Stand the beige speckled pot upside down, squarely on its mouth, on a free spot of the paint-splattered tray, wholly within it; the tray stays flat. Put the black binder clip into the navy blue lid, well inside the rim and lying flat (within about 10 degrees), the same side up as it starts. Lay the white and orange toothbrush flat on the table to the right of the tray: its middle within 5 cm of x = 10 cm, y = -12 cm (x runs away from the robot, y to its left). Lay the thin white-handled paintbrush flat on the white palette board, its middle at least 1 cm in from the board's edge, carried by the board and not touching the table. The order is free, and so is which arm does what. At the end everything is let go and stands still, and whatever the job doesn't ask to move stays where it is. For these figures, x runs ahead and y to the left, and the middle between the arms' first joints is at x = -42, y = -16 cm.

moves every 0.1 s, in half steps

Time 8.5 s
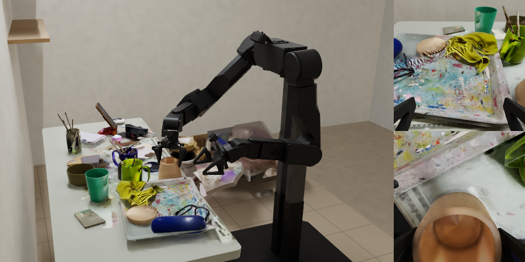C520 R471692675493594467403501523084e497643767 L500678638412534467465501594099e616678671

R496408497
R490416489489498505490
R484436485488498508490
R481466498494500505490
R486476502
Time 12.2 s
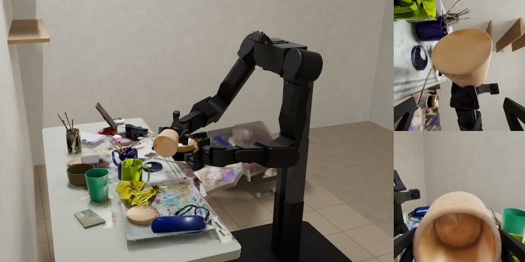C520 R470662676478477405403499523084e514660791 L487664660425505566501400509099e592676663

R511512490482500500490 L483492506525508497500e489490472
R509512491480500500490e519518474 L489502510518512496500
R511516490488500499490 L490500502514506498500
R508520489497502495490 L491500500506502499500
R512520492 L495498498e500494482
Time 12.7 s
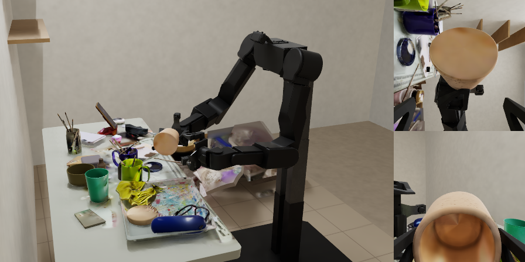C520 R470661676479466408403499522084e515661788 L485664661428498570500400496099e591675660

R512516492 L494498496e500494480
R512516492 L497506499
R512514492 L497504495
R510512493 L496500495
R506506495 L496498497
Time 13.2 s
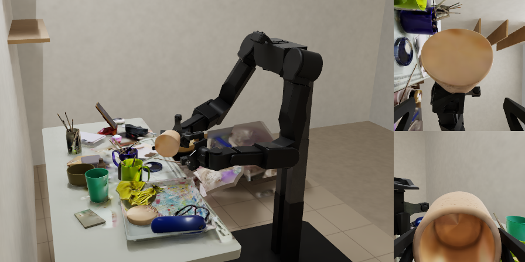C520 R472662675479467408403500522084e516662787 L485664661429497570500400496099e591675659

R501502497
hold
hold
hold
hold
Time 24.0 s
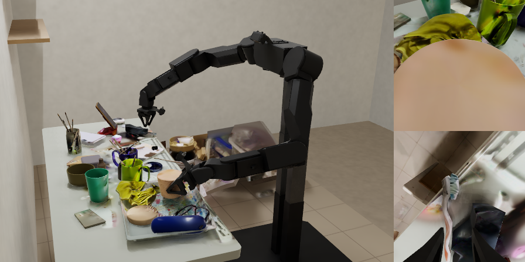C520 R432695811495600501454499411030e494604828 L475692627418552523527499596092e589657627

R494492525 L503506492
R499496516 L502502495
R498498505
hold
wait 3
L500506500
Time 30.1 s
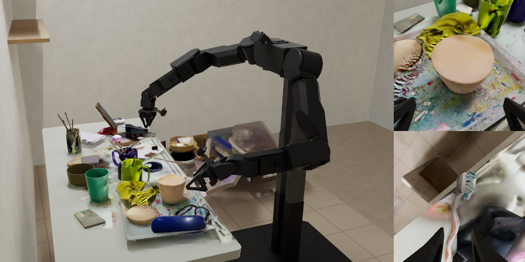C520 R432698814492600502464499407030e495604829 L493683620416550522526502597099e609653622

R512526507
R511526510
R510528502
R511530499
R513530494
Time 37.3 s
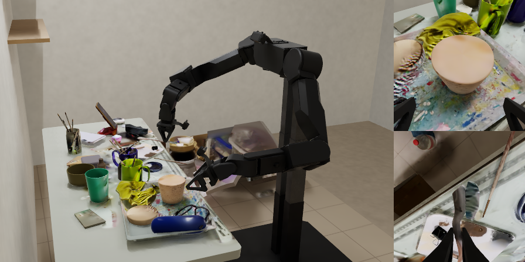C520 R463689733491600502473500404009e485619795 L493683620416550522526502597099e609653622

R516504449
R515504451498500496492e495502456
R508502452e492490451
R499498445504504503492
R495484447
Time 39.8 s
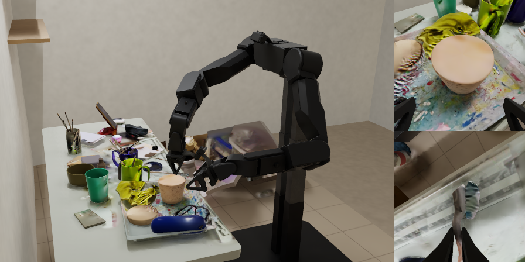C520 R477703677494600501480500402009e495613733 L493683620416550522526502597099e609653622

R484512503
R487514506
R489516510
R490512507
R489504505
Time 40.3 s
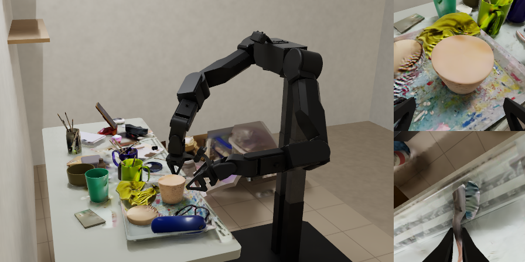C520 R476706677494600501479500402009e496614732 L493683620416550522526502597099e609653622

R489500505
R489500505
R489500505
R489500505
R489500505
R493500503
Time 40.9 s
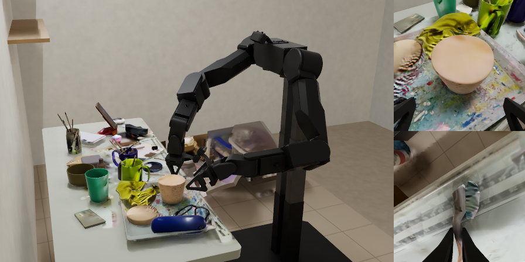C520 R475706677493600502478500402009e496614731 L493683620416550522526502597099e609653622

R496498502
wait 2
R498500501499500498517
R498500501499500498517
R495498503501502502515
R495498503
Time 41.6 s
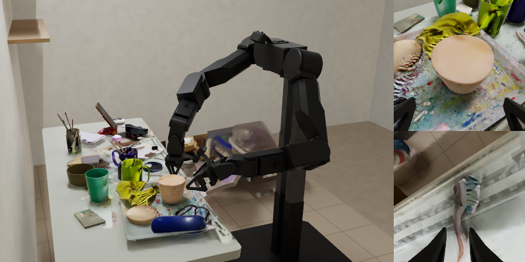C520 R475706677493600501478500402025e496614731 L493683620416550522526502597099e609653622

hold
hold
hold
R500472500
R498446501
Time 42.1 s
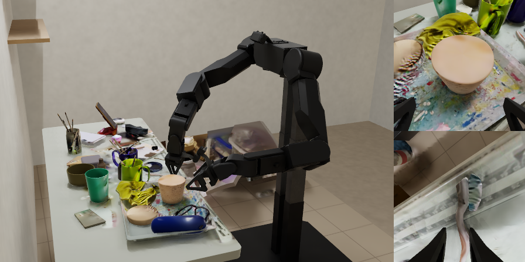C520 R476704678494600503477501403025e495614734 L493683620416550522526502597099e609653622

R494428516490506493527
R471422547486516489527
R460450574485522487515
R464474574486522489500
R488488554487516486500e473496583
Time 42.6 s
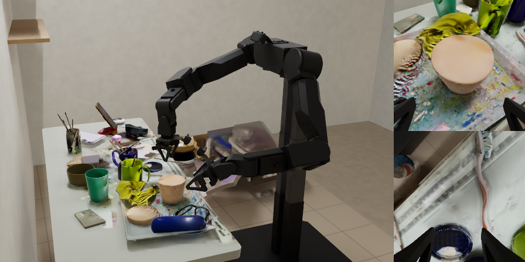C520 R469691690503600493460495408051e485612755 L493683620416550522526502597099e609653622

R499502554488516484500e482498575
R480502571493516490500
R475496569490520489500
R478502572490520487500
R491506566488520484500
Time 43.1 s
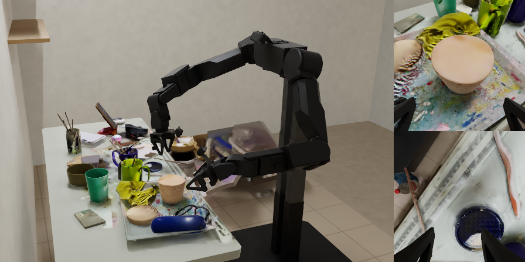C520 R463691706512598483444493417051e482612773 L493683620416550522526502597099e609653622

R492506563489518485500e496494568
R484504565490520487500e496488568
R480502576495518489500
R478492566490518489500
R478496566490520487500
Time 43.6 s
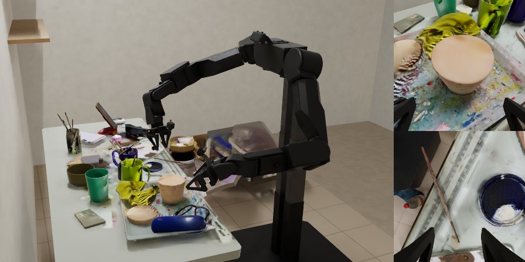C520 R459691721519594471430493429051e482611789 L493683620416550522526502597099e609653622

R480502567490522487500
R482510566491522486500
R478518576493524486500
R476518575491524486500
R478516570492522488500
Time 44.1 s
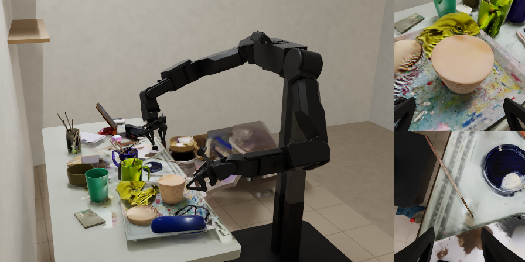C520 R454691734524587457418495443051e483611800 L493683620416550522526502597099e609653622

R483516554499514494500
R489516543499512494500
R492516535497510493500
R492520544499512494500
R491520546502512495500
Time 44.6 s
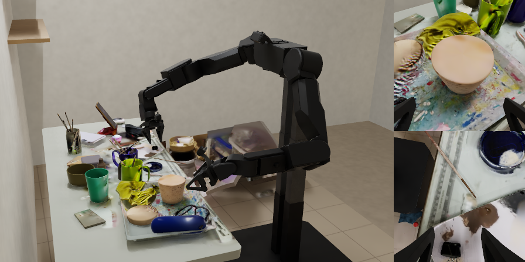C520 R450693742524584451413497451051e484611803 L493683620416550522526502597099e609653622

R495518537502508495500e502494508
R498514528500506496500e499494503
R497510526501506497500
R489500523499508498500
R490500525498508496500
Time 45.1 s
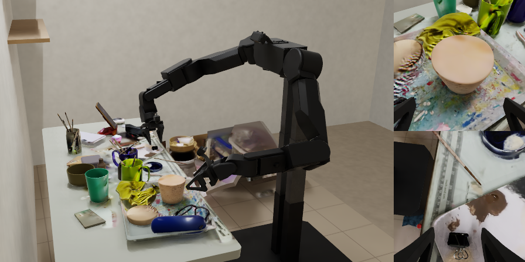C520 R450695746525582449410500456051e485611804 L493683620416550522526502597099e609653622

R490502522499506498500
R493504519
R499502516
R500502513
R499502512
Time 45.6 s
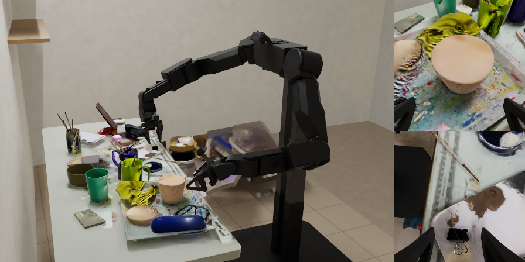C520 R449695747525582448409500457051e485611804 L493683620416550522526502597099e609653622

R500500509
R502502508
R500500504
hold
hold
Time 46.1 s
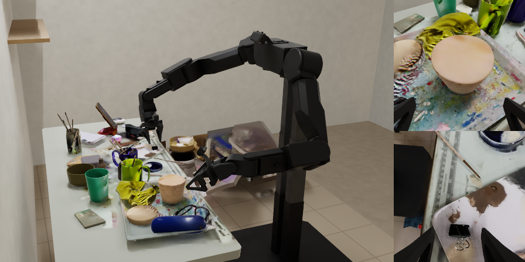C520 R449696749524582448409501458051e485611805 L493683620416550522526502597099e609653622

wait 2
R498506501501504502500
R496512502501508502500
R499510498497510499500
R505518502498506496500
R506520504
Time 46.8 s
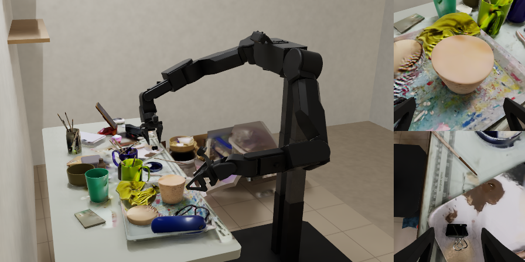C520 R448697749521583448408499461051e485612805 L493683620416550522526502597099e609653622

R502520504
R504522503
R508526503
R509526500
R509526496
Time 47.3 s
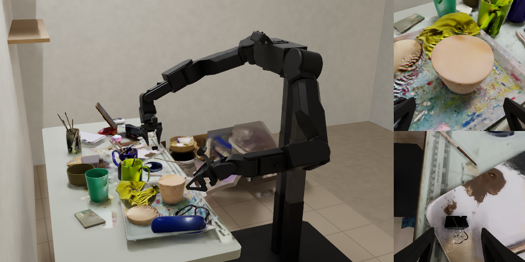C520 R447700751520583448407499463051e485613805 L493683620416550522526502597099e609653622

R509526491
R508524489
R512524492
R515524495
R518524496
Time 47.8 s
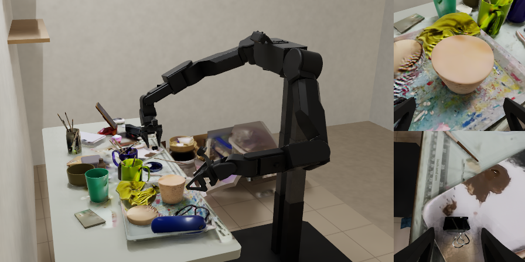C520 R447703751520583448407499463051e485614804 L493683620416550522526502597099e609653622

R520524495
R517522494
R518522496
R522528499
R500500500500500500500
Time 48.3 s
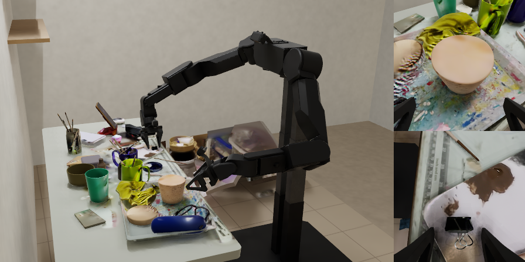C520 R447703751519583447407498463051e486615804 L493683620416550522526502597099e609653622

R500500500
hold
R500502496
R500502496500500500481
R501502497500500500481
R501500497498500501460
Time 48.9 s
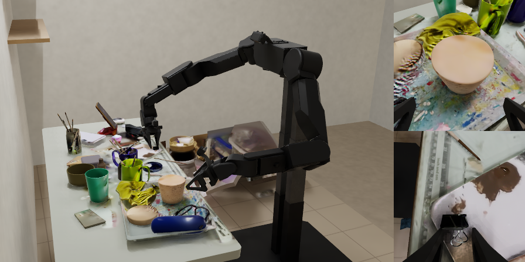C520 R447703751520583447407499463024e486615804 L493683620416550522526502597099e609653622

R500500496498500501470
R503488496500500500483
R502476499
R503444492
R498416496
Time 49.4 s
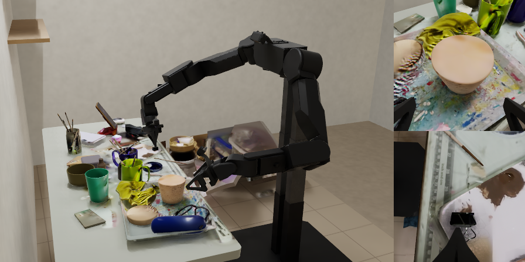C520 R449700751521584450407501463000e486614806 L493683620416550522526502597099e609653622

R488428497493500503500
R487458491493498503500
R501492493
R502496495
R501496497
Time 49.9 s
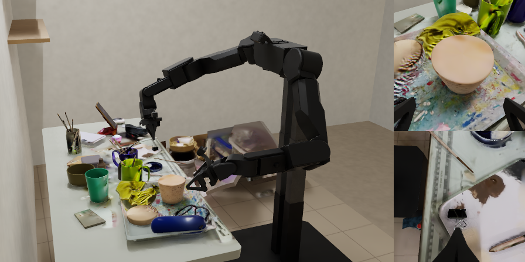C520 R447693751519583448407499463000e486611810 L493683620416550522526502597099e609653622

R501496497
R503496496
R502496495
R500496496
R499496498
R497496499
hold
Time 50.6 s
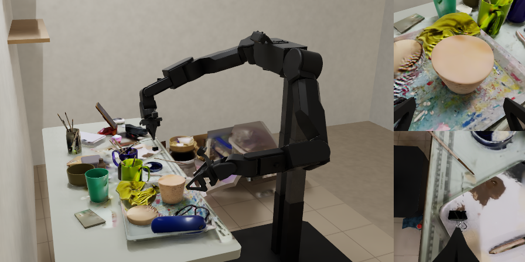C520 R447693750520583447407498463000e486610809 L493683620416550522526502597099e609653622

hold
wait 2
R502500499500484500540
R502500499500468500540
R499502494503464501540
R500506487503462501523
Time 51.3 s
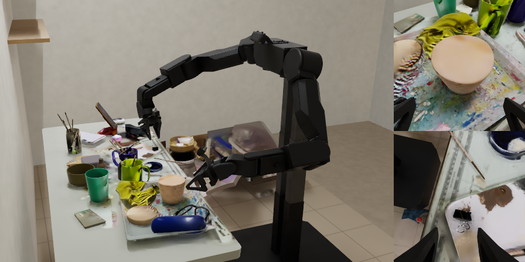C520 R449692751531582452418498443046e483606802 L493683620416550522526502597099e609653622

R500508496503464501509
R496510506505466502500
R494508507505466502500
R495506503505464502500
R495506498504464503500
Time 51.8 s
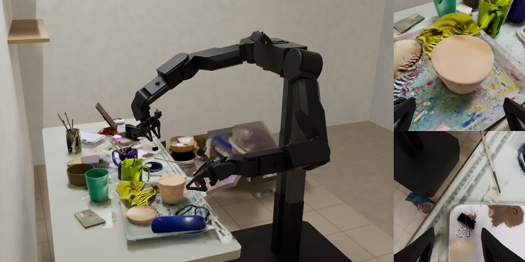C520 R450692750546582466442498418051e480603789 L493683620416550522526502597099e609653622

R495506498504464503500
R495506503504464503500
R495504503504464503500
R494502501504466503500
R493502499504464503500
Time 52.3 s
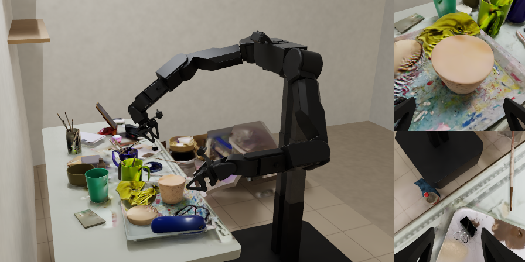C520 R450693750554583483474498404051e479603780 L493683620416550522526502597099e609653622

R493502499504464503500
R493502499504464503500
R493502499502464504500
R493502499502464504500
R495500498504464503500
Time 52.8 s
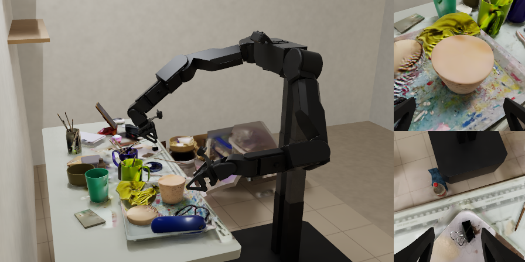C520 R450694751556583503508498400051e480603773 L493683620416550522526502597099e609653622

R494500496504464503500e503510488
R494500496501464502500e502510490
R502506486495468498500
R508514498502464499500
R504510498503462501500
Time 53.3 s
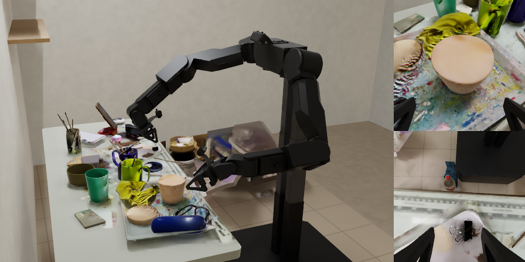C520 R449693751550584522541499409051e480603770 L493683620416550522526502597099e609653622

R503506496502462499500
R504504494502462499500
R504502489500460500500
R502502490500460500500
R503502492503460501500e500504500
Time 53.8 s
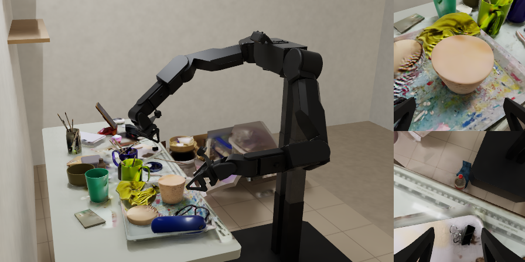C520 R448694752538584539570502429051e480603768 L493683620416550522526502597099e609653622

R504504489503460501500e500506504
R515508480495464494500
R514514496500462496500
R511512499501462497500
R509508496502460499500
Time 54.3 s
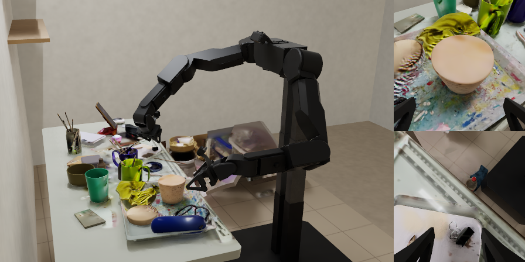C520 R449695751524583550590500456051e480602768 L493683620416550522526502597099e609653622

R506502493500460500500
R502500490500460500500e500498509
R505502491502460499500e499502512
R514508487496466495500
R514514498500462496500
